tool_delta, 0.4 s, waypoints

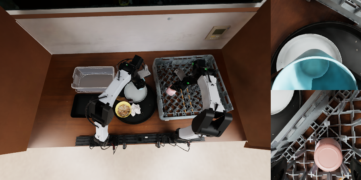R 265 724 319, -41 89 20, 68 15 71, 81. L 27 732 335, 33 94 9, 50 -9 -86, 74. Camera 895, -1 93 36, 100 1 0

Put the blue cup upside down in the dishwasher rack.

R531474485521519525501 L501503465479523473460
